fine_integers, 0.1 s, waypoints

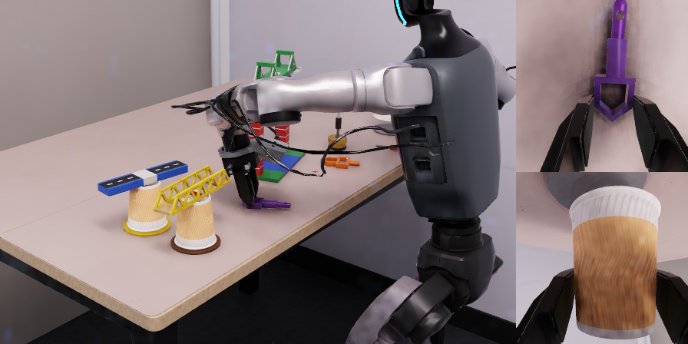R 267 -387 84, 61 -44 -66, 64 76 9, 59. L 259 179 18, -22 -12 -97, -44 90 -1, 31. Camera -489 1169 564, 55 -75 -37, -80 -60 1
26695,-38675,8408,8327,21467,-2587,5851,25944,17874,1759,6488,-28243,1021,3146

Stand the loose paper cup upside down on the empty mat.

26647,-39343,7593,8212,21499,-3763,5544,25968,17834,1798,6490,-28243,920,1948
